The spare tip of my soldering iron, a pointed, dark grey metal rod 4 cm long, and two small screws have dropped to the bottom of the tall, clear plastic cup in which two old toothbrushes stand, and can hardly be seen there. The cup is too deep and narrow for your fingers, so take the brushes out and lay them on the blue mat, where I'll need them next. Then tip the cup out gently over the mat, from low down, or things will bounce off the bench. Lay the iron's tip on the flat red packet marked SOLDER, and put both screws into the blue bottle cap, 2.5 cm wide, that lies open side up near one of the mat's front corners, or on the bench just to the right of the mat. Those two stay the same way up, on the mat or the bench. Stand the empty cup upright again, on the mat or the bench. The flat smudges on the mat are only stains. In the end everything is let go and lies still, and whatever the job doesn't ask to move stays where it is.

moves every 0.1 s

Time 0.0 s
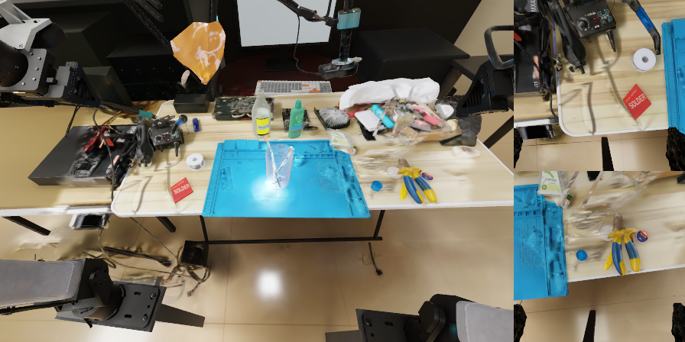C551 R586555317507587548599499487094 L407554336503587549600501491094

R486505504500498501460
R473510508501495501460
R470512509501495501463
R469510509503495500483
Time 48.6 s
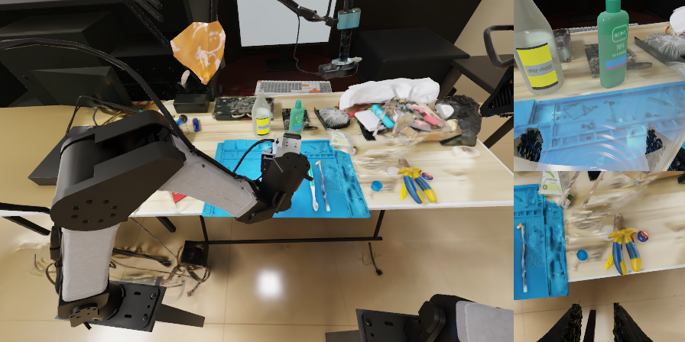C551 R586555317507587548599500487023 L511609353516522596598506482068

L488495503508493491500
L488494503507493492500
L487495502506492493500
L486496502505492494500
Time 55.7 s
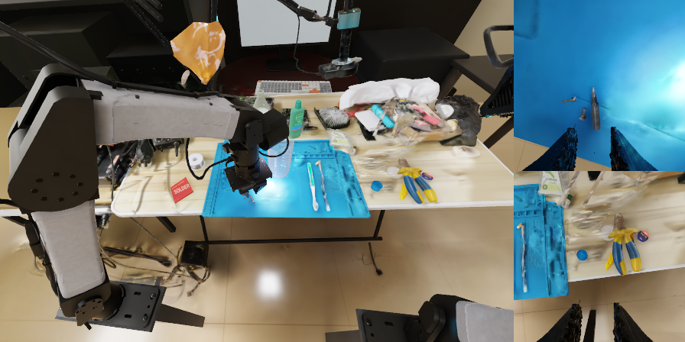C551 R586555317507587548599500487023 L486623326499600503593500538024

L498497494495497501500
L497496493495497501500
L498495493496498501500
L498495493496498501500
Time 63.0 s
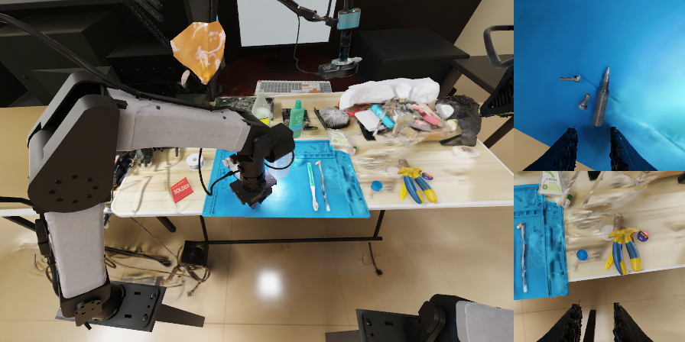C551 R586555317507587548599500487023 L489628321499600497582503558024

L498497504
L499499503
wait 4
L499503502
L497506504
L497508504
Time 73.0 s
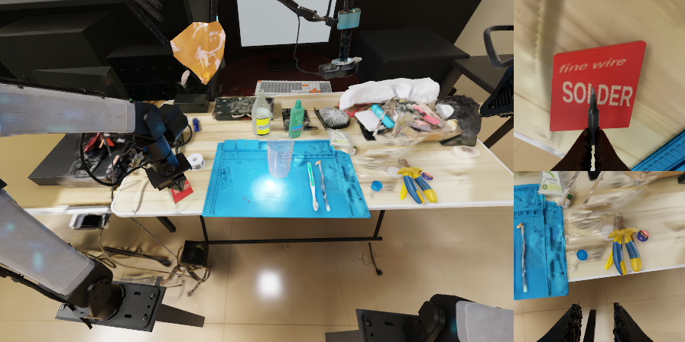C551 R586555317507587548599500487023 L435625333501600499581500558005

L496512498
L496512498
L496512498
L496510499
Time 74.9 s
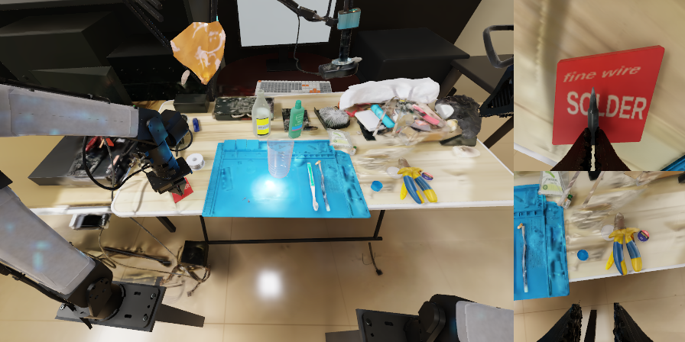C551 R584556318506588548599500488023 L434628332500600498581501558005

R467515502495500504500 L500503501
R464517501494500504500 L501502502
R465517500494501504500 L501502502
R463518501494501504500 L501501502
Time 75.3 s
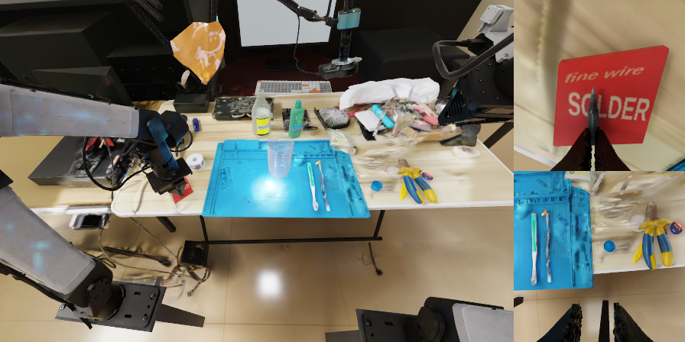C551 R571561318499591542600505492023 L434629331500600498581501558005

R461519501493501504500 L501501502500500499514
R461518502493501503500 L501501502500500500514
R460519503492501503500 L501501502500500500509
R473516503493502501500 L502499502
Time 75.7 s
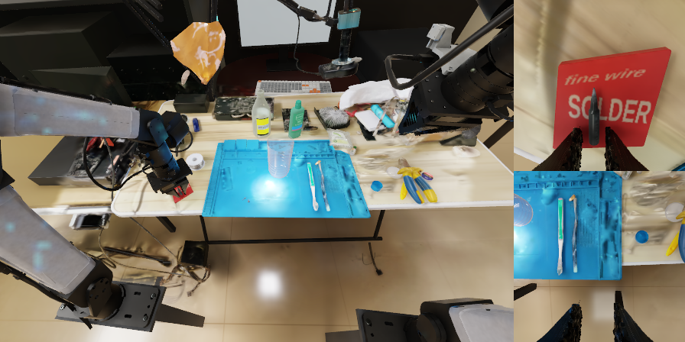C551 R558565318493593536599509496023 L434629332500600498581502558017

R473516502493502501500 L501492500
R470514502493501500500 L500485499499500500500
R460515501491499500500 L499478497
R470512501493500500500 L499477497
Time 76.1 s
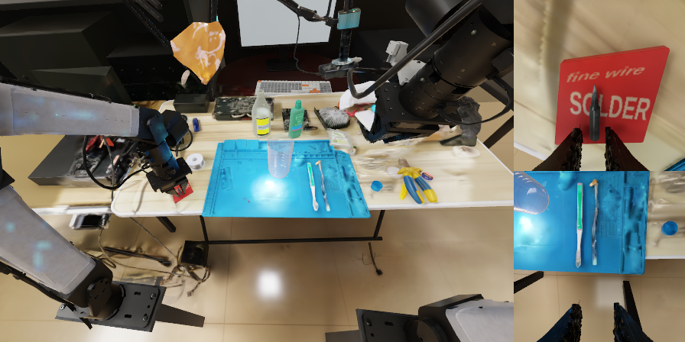C551 R546570319491595528599510498023 L434628331499600497581503558017

R470507502494500499500 L495469497501498499500
R468502501494500499500 L491460498504497499500
R459502501493498498500 L489451500507496498500
R469504498493499498500 L492457500507497498500
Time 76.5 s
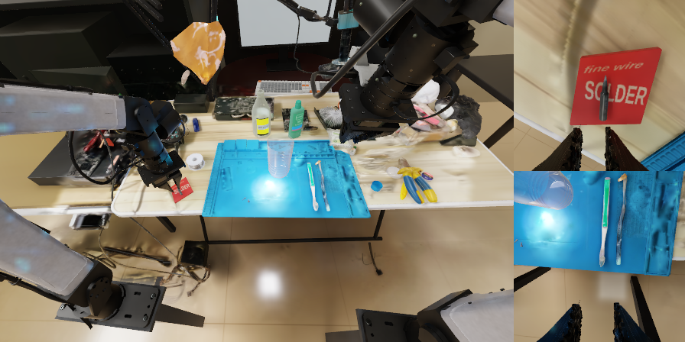C551 R536571321489596525599512500023 L432622332500600499580501561017

R472508498493499497500 L490459498507497498500
R471509498493499497500 L488459496506497498500
R462510501494498497500 L486453497508496498500
R470510500494498497500 L490457499507497498500
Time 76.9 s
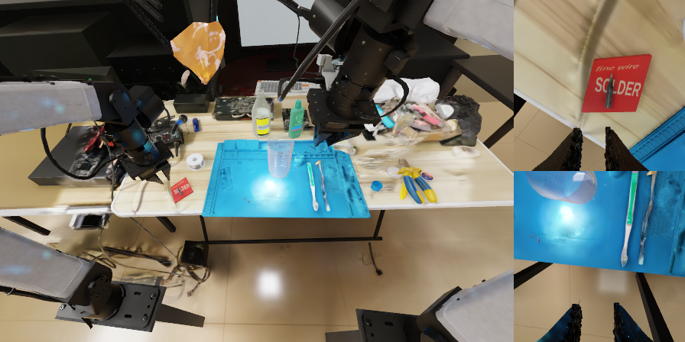C551 R523574323488597519599512504023 L428611332502600506577495564017

R472515500495499497500 L490457498508497498500
R473518501496499497500 L488457497507497498500
R466522502496498497500 L486453496509496498500
R472519503497498497500 L490457497508497498500
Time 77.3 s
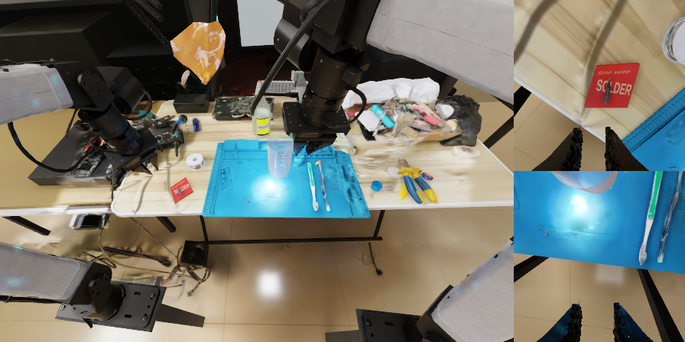C551 R514580322490599512599509506023 L424601333502599513573489567017

R473523505498498498500 L491457497509497497500
R474526506499499498500 L489456496508497497500
R470532505499498498500 L487452497510496497500
R474530504499498497500 L492457497509497497500
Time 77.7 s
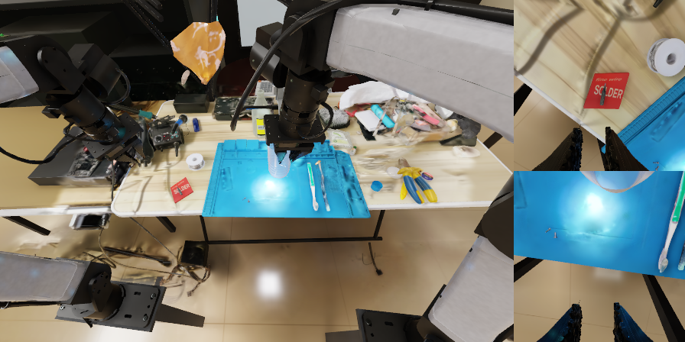C551 R506587323491599510599509508023 L420591334502598521570483570017

R476535502498498497500 L493457495510498496500
R477538502497499496500 L492456495509498496500
R475544501496498495500 L489450496511497495500
R479539500497498495500 L494456496510498495500
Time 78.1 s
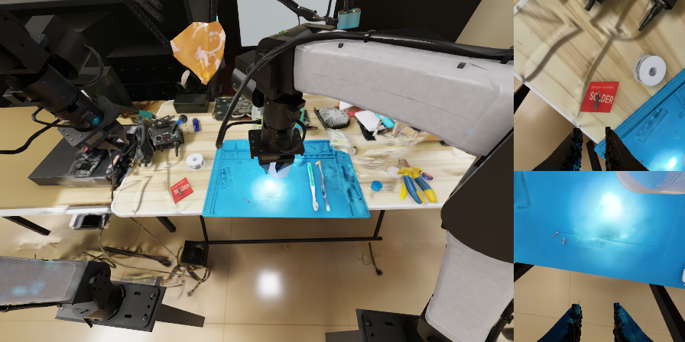C551 R499597324492599507599507510023 L415581335502596529566477572017

R479539499497498495500 L495457494510498495500
R478538498497498495500 L496456494510498495500
R477542498497498495500 L494452495511498495500
R480537498497498495500 L496457495511499495500
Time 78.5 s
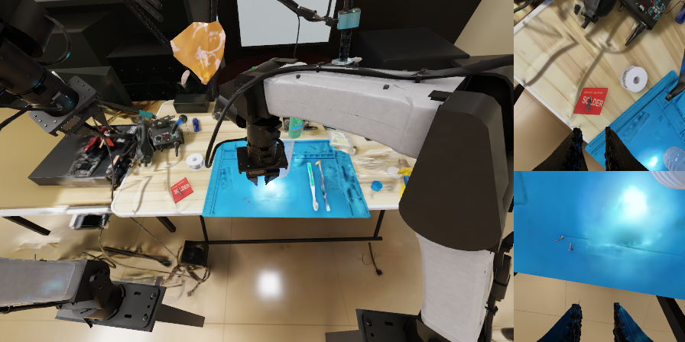C551 R493608323496600503599504512023 L411571336502594535562471573017

R482529500498499496500 L497462495510499496500
R484523501499499497500 L499467495509499496500
R484520501 L499467497509500497500
R485519500500498497500 L500469497509500497500
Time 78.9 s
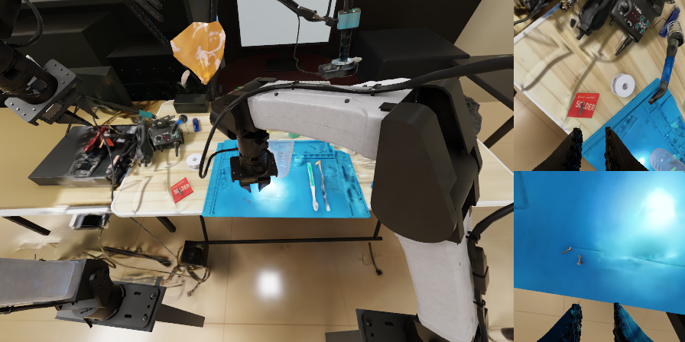C551 R490614324497600501599503513023 L409564336502592540560467573017

R487517499499498497500 L501473497508500497500
R489515499499499497500 L502477497507500497500
R491514499499499497500 L502478498507501497500
R492513498499499497500 L502479498507501497500
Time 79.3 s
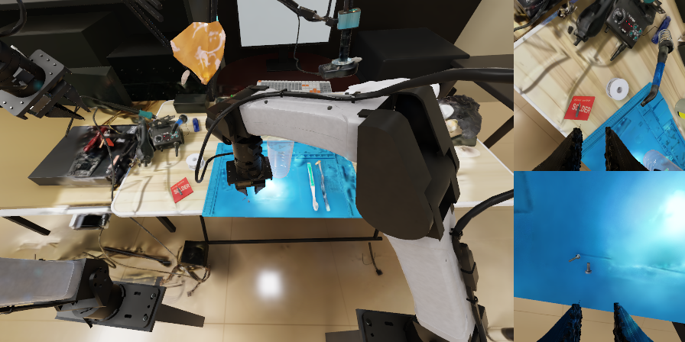C551 R487618324498600500599502514023 L407560336501590543558464573017

R491513498500499497500 L502479499507501497500
R491513497499499497500 L503479499507501497500
R492511497 L504481499506501497500
R494509498 L505484499505502497500
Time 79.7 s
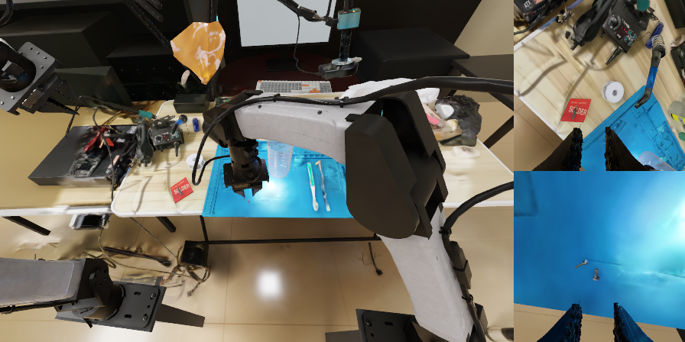C551 R485620324499600499599501514023 L406557336501589546557462573017

R497507498 L505487499505502498500
R497506497 L505489499504502498500
R498506497 L505489499504502498500
R500504497 L505489499504502498500
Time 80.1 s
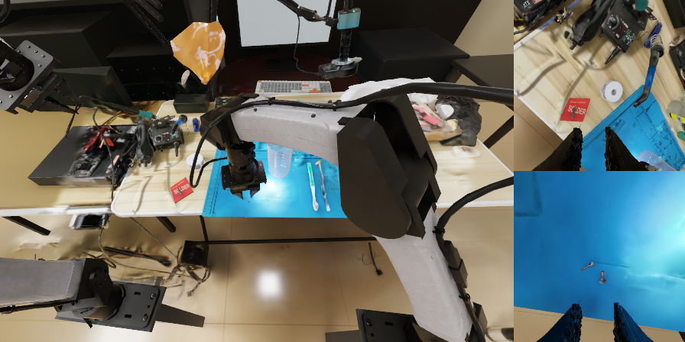C551 R484621324499600499599501514023 L406557336501589546557461573017

R502501499 L505490499504502498500
R503499500 L504492499503501498500
R503499500 L503495499
R503500499 L501495498
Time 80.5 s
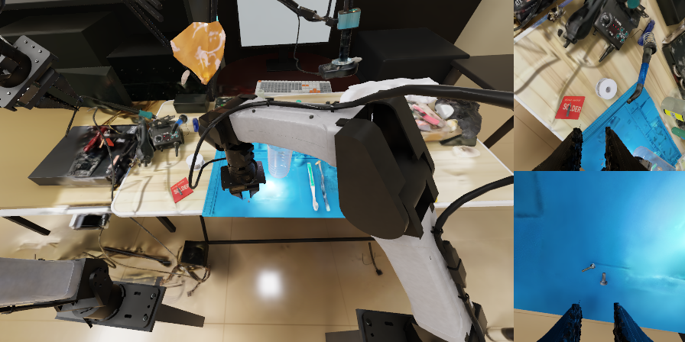C551 R484622324500600500599500515023 L407555337504588548557459571017

R503500499 L500497498
R503500499 L500497498
R503500498 L500498499
R502500499
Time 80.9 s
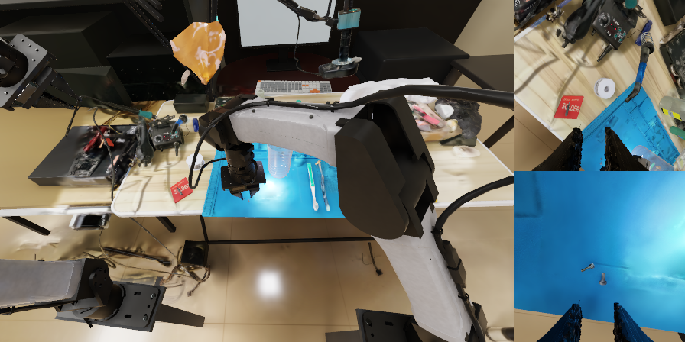C551 R484622324500600500599500515023 L407554336504587549557458570017

R502500499
hold
hold
hold
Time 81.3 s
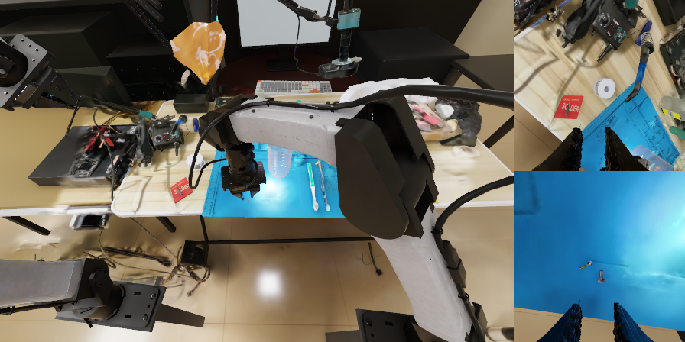C551 R484622323501600499599499515023 L407554336504587549557458570017

hold
R501507502
R501513502
R500518503
R500521503
R499518503
R499517503
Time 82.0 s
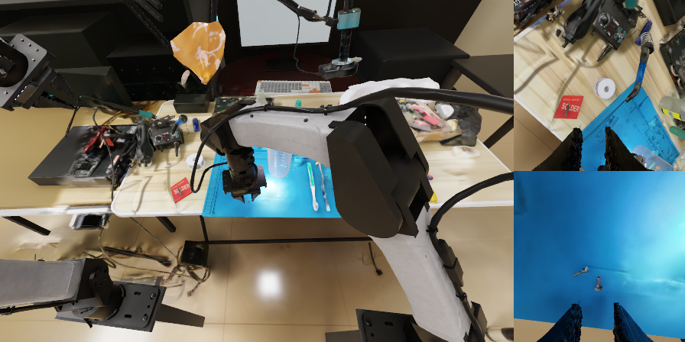C551 R485625323502600498599498515023 L407554336504587549557458570017

R498515504
R498515504
R498516504
R499517503
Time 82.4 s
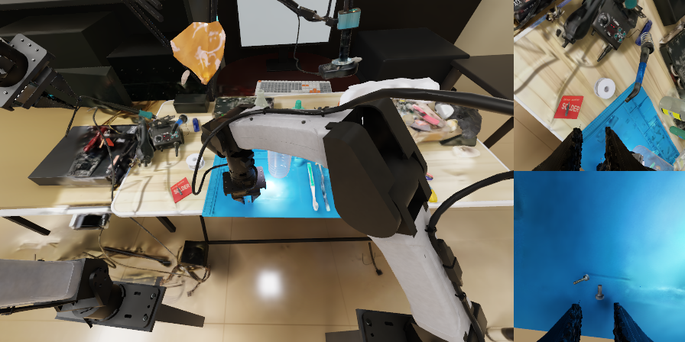C551 R484627323502600498599498515023 L407554336504587549557458570017

R499516503
R499513503
R498510504
R499509503
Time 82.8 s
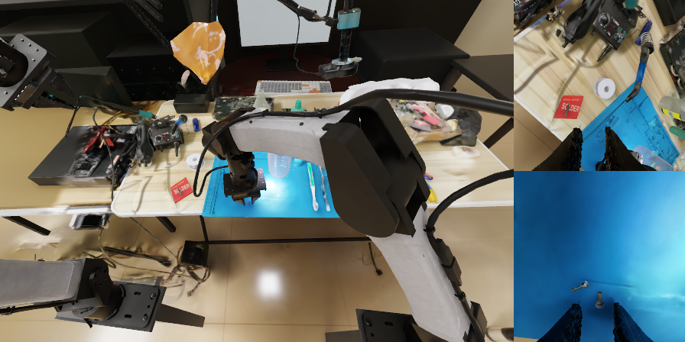C551 R484629323502600498599498515023 L407554336504587549557458570017

R499509503
R499509502
R499506502
R499504502
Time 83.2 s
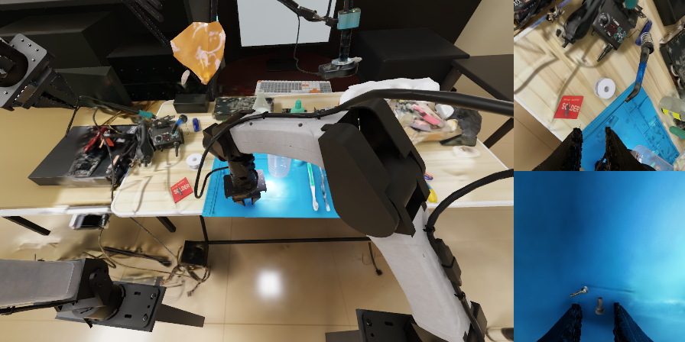C551 R484630323502600499599498515023 L407554336504587549557458570017

R500504501
R501504501
R501504501
R500503501
R500503501
R501504501
R501503501
R500503501
R500503501
R500502501
R500501501
R500502501500499501494
R500501501500499501494
R501502501500499500488
R503501501501499499490
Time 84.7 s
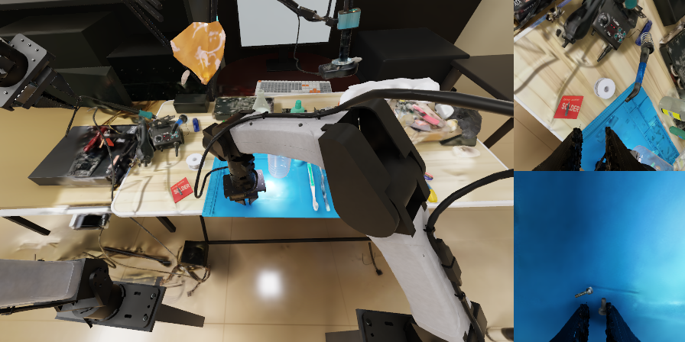C551 R484630323500600498599500515011 L407554336504587549557458570017

R503501501501499499492
R503501500500500499495
R504501500500500499495
R504501500
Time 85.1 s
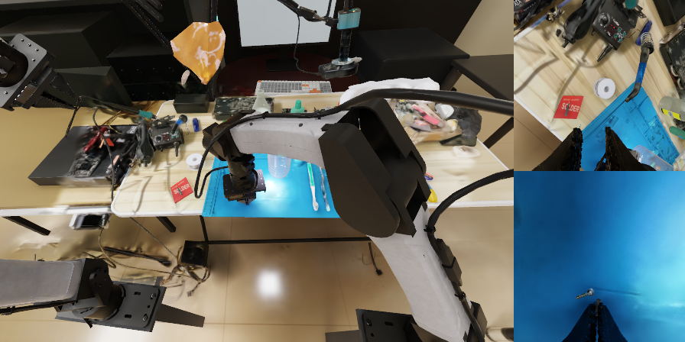C551 R483630324500600499599500515004 L407554336504587549557458570017

R504501500
R504501500
R504486500500500499504
R504470500
R503470501
R502471501
R502477499
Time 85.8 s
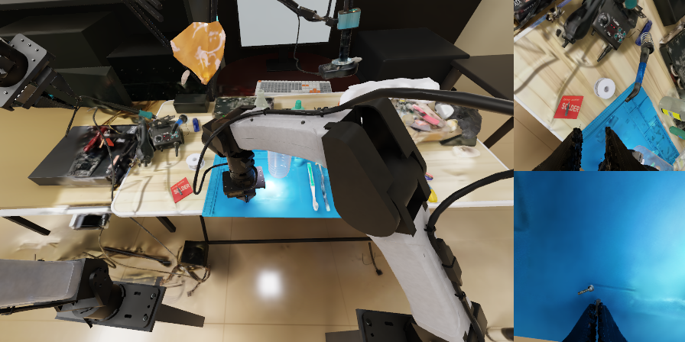C551 R483628324500600499599500515004 L407554336504587549557458570017

R503479497
R502479498
R501480499
R501481499
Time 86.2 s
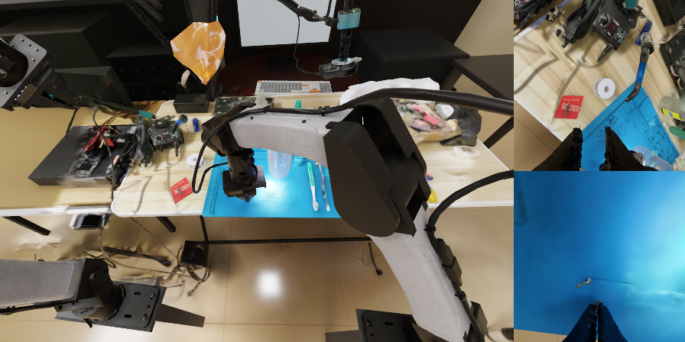C551 R484626324501600499599499515004 L407554336504587549557458570017

R501485499
R501489498
R500489500
R498490501
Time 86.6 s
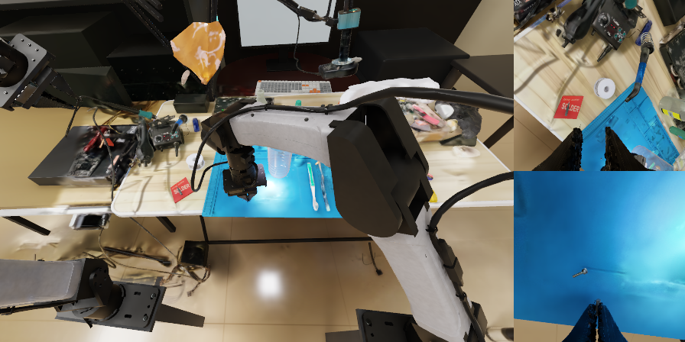C551 R485624323502600498599498515004 L407554336504587549557458570017

R497493502
R498497502
hold
R499502500
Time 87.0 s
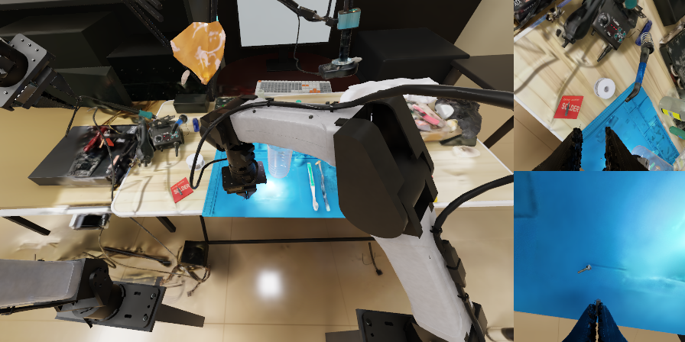C551 R484622324501600499599499515004 L407554336504587549557458570017

R499502500
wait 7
R513491491500498500500
R527480482500496499500
R541468473500494499500
R546459472502494500500
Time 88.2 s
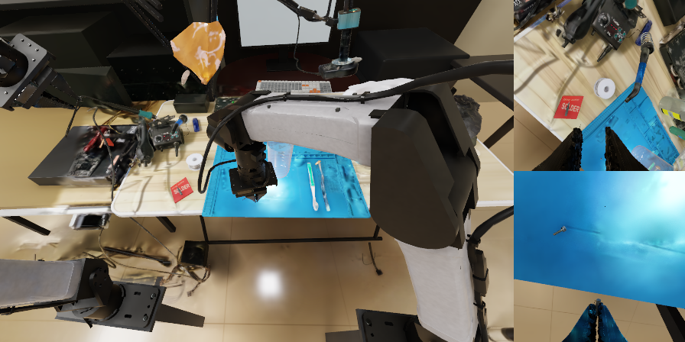C551 R490618319502600498598498518004 L407554336504587549557458570017

R550458470501493499500
R554463466499493497500
R557467462497493495500
R560469459496493494500
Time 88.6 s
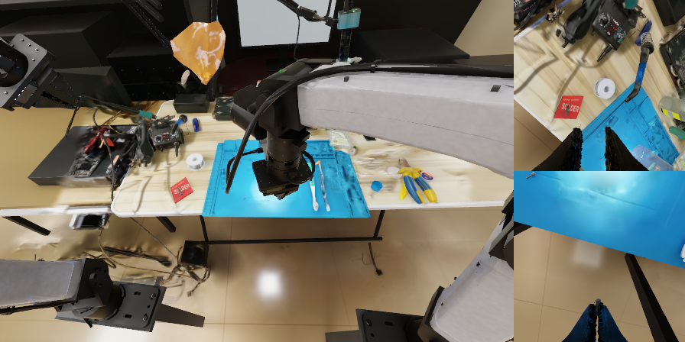C551 R504602310499600503597500524004 L407554336504587549557458570017

R561468459496491495500
R561468460496489495500
R558476468496488495500
R554485475496487495500
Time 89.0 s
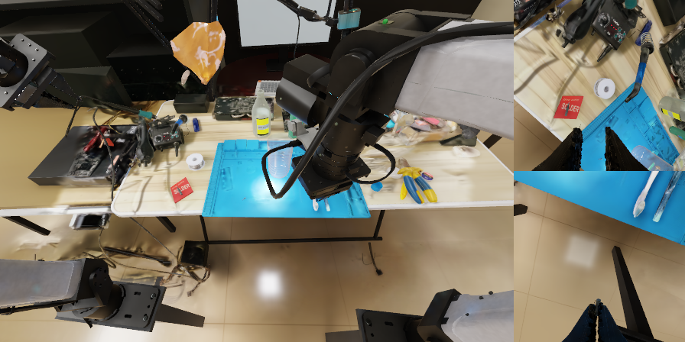C551 R523587300498600506595500532004 L407554336504587549557458570017

R551492480496487494500
R549498486497486495500
R549501491498485496500
R550503495498485497500
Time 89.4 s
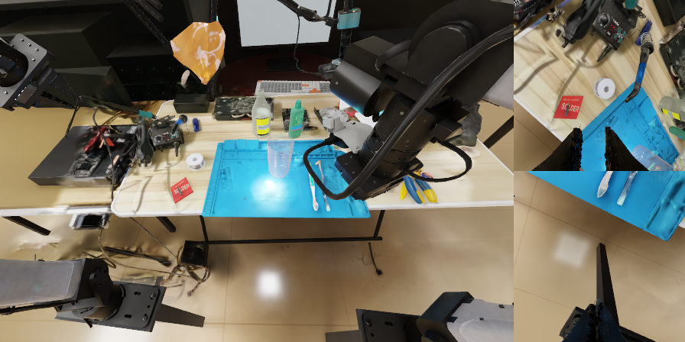C551 R539583298499600508591497541004 L407554336504587549557458570017

R547507502499485497500
R543512507500486497500
R540515511501486498500
R527514511501488499500
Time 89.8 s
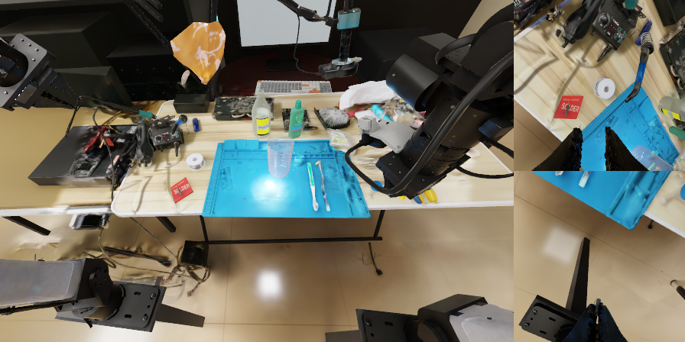C551 R554585300502600507588495547004 L407554336504587549557458570017

R522517519503490500500
R519522526504491500500
R523527531504494500500
R517524528503495500500
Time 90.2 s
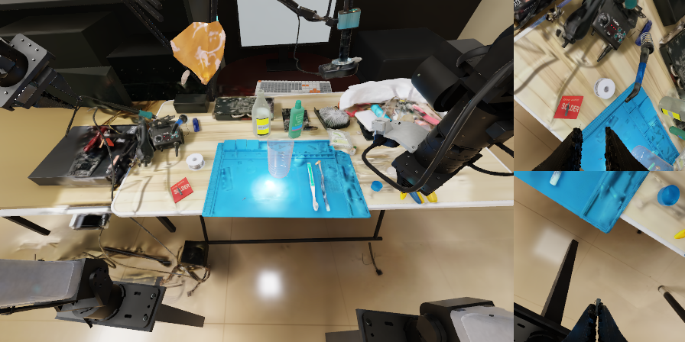C551 R562588304503599510586492551004 L407554336504587549557458570017

R513530531502494501500
R511535534502493501500
R513541537501494501500
R508535531501495501500
